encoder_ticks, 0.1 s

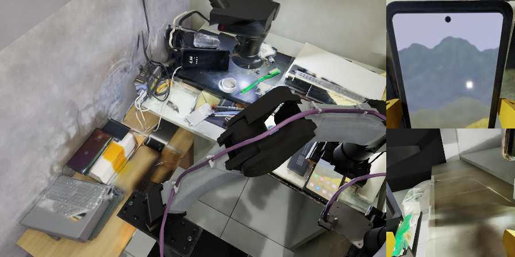R joints -33 54 47 -76 -4 -112, 127 -234 285, 14 0 -99, 98 -18 14, 93. L joints -48 130 110 -65 -6 -42, 323 -163 219, 14 0 -99, -9 -100 -2, 81. Camera -118 2 868, 48 27 -83, 49 -87 0
1674,2663,2584,1178,1998,768,93,1506,3525,3300,1308,1976,1567,81

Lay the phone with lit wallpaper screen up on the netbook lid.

1674,2663,2584,1178,1998,768,93,1494,3528,3295,1345,1947,1545,71
